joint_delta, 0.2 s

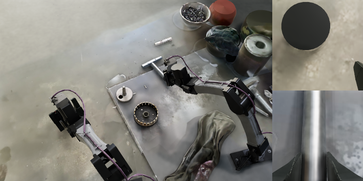R joints 31 131 90 9 13 6, 532 -50 44, 82 23 -52, 29 -96 3, 25. L joints 25 86 57 -9 -1 0, 375 511 134, 71 35 -61, 44 -90 -1, 86. Camera -193 311 1219, 50 -13 -86, -24 -97 0

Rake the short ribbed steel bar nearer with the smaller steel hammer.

R489558631498448472475 L500500500500500500501
